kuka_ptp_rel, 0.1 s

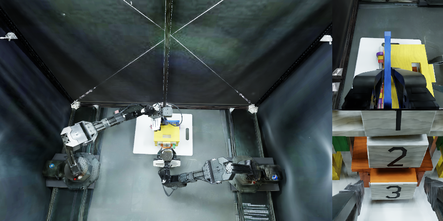R joints 7 40 4 -66 78 134, 131 -19 36, 91 0 -42, 1 -100 1, 54. L joints 36 17 -2 -29 44 49, 255 -11 163, 1 -61 -79, -100 -1 0, 10. Camera -177 10 1254, 42 -2 -91, 2 -100 3

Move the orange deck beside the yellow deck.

R: PTP_REL {A1 -0.10, A2 -0.36, A3 -0.11, A4 0.09, A5 -0.23, A6 -0.11}
R: GRIP(54.2)
L: PTP_REL {A1 0.01, A2 -0.10, A3 0.12, A4 0.01, A5 -0.01, A6 0.01}
L: GRIP(0.0)
